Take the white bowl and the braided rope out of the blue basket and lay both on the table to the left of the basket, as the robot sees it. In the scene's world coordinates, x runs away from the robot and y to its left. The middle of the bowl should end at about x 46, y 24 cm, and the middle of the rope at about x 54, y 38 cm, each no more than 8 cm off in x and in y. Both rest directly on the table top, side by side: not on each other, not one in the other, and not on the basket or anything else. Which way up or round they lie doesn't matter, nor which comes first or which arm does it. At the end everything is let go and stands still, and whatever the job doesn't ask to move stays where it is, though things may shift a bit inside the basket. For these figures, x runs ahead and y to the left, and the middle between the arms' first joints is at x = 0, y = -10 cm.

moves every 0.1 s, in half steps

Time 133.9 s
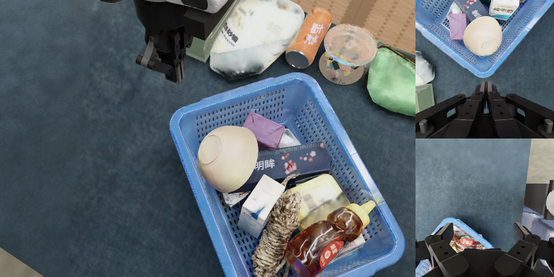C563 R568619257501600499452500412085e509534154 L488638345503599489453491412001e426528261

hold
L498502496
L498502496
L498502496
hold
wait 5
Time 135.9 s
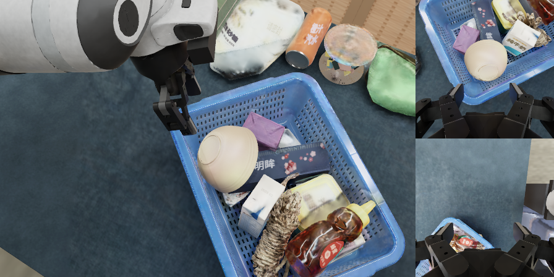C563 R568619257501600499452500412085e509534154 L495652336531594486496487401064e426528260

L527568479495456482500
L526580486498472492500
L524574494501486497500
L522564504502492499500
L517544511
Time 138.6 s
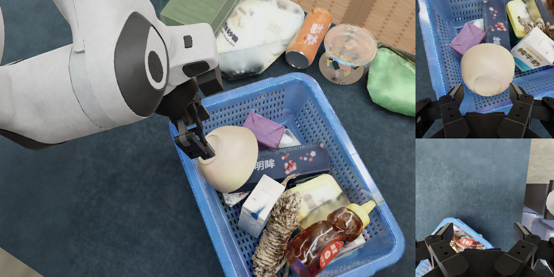C563 R568619257501600499452500412085e509534154 L500665334538592491512485402064e433530266

L497500495
L497500495
L498500496
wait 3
L498510496
L499520494496500502500
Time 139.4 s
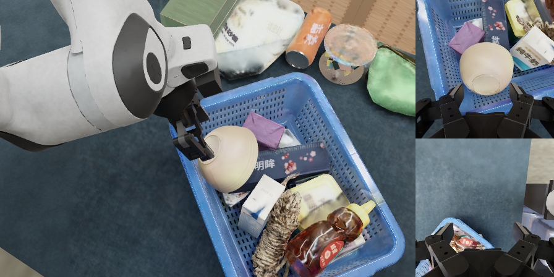C563 R568619257501600499452500412085e509534154 L499665333538592491512485402064e432530265

L499528494
L502532495
L504534498
L504536503
L506536506
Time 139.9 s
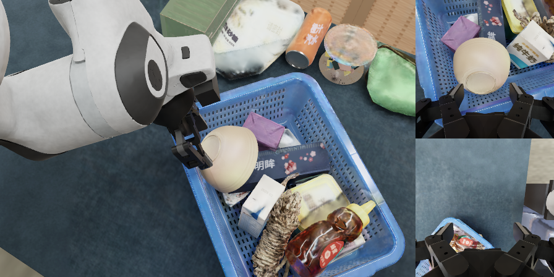C563 R568619257501600499452500412085e509534154 L499668331538592488511483402064e433530266

L506532511
L507530512
L509530513
L510526515
L509522516
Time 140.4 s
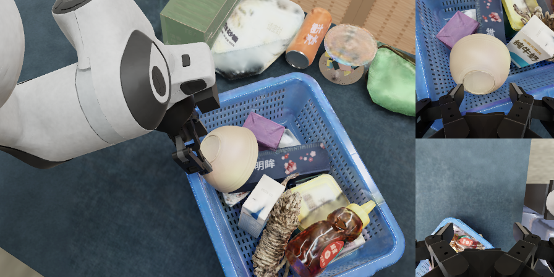C563 R568619257501600499452500412085e509534154 L499671330538592488511483402064e435531268

L509518516
L509516518
L509514518
L509514518
L509514516
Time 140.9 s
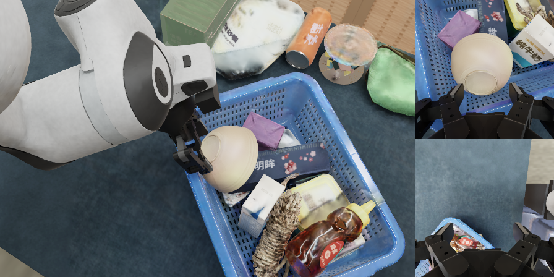C563 R568619257501600499452500412085e509534154 L499672331538592489511484402064e436531269

L507510512
L504506507
L504502503
hold
L499496498
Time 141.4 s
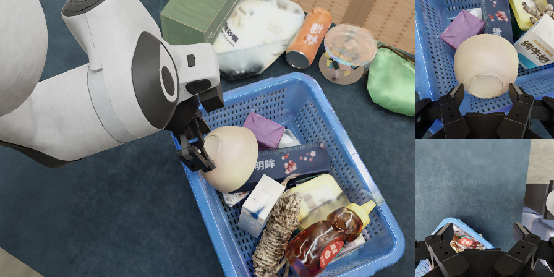C563 R568619257501600499452500412085e509534154 L500673332537592489512484402064e438532271

L499496498
L499496498
L498496496
L498496496
L498496496
L498496496
L498496496
L498496496
L498496496
L498496496
L498498496
L498500496
L497500495
L498502496
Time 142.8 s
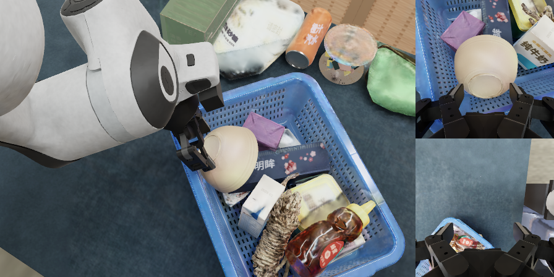C563 R568619257501600499452500412085e509534154 L500673332538592490512484402064e437532270

hold
hold
hold
hold
L501500502499500498460
L501500502499500498460
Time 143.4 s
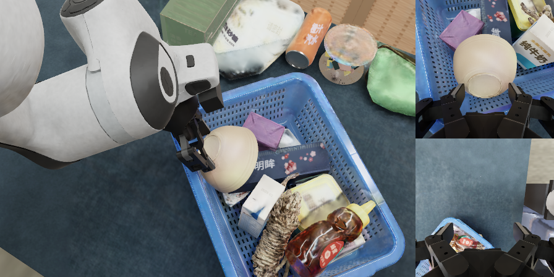C563 R568619257501600499452500412085e509534154 L500673332538592489512484402061e437532270

L501500502499500498460
L500500500500500500460
L500500500498500501460
L500500500498500501460
L500500500498500501460
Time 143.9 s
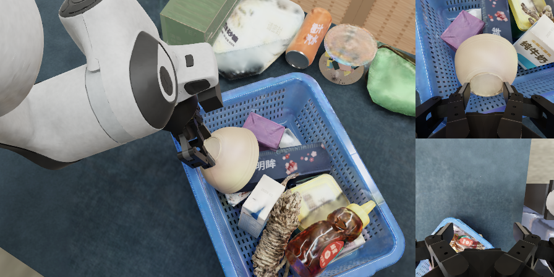C563 R568619257501600499452500412085e509534154 L500673332538592490512484402046e437532270

hold
hold
hold
hold
hold
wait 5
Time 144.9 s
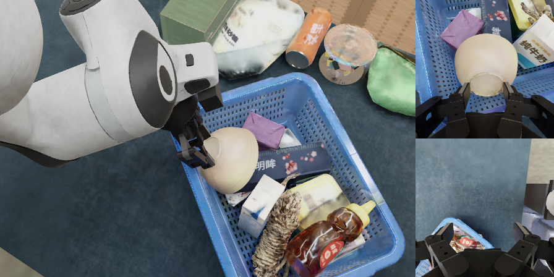C563 R568619257501600499452500412085e509534154 L499673332538592489512483402046e437532270

L501494502
L499486503
L497476504
L495468503
L493458504
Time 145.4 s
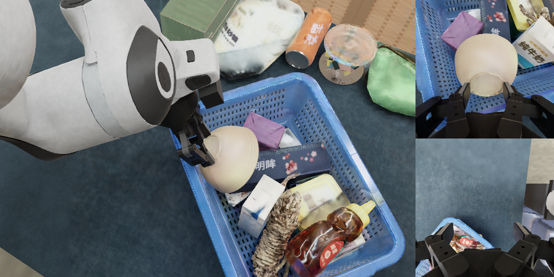C563 R568619257501600499452500412085e509534154 L499671332537592488512483402046e436531269

L491450505
L488450504
L488454502
L488468499
L487480498
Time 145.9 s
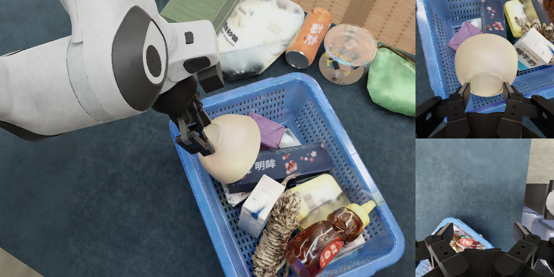C563 R568619257501600499452500412085e509534154 L499664333537592488511483402046e432530266

L486492496
L486496496
L487498498
L487496498
L490496498
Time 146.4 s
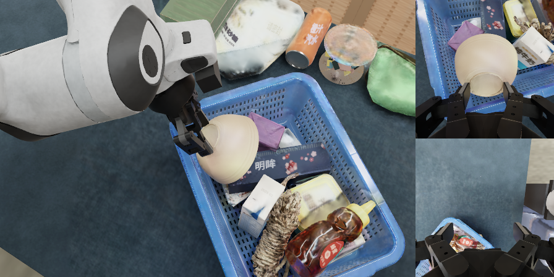C563 R568619257501600499452500412085e509534154 L499663333537592488512482402046e431529265

L493496499
L497496499
hold
hold
hold
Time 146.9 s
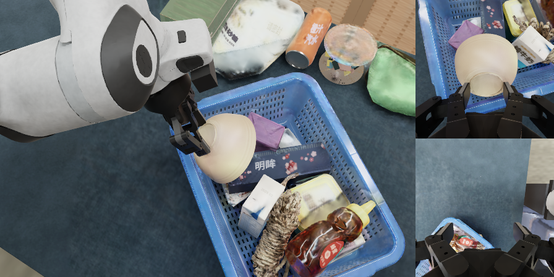C563 R568619257501600499452500412085e509534154 L498662332538592489512483402046e430529264

L503504501
L501504502
L501504502
L500504504
L500504504
L500504504
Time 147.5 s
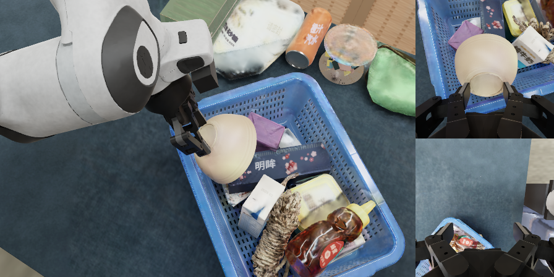C563 R568619257501600499452500412085e509534154 L498663332538592489512483402046e430529264

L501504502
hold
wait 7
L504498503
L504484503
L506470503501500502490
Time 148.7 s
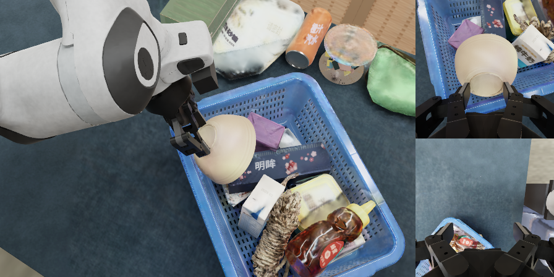C563 R568619257501600499452500412085e509534154 L498663333537592489512483402046e430529264

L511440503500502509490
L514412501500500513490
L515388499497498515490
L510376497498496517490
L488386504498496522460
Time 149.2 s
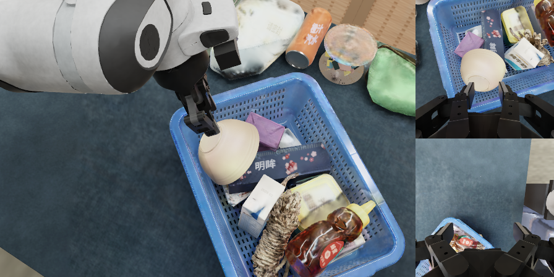C563 R568619257501600499452500412085e509534154 L501649334529595490511486402031e426528259

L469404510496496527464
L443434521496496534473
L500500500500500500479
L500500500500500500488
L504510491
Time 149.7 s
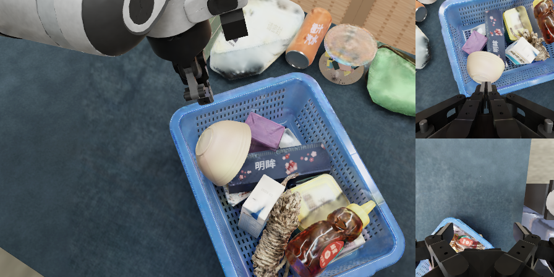C563 R568619257501600499452500412085e509534154 L499640337523597491512488401001e423527255

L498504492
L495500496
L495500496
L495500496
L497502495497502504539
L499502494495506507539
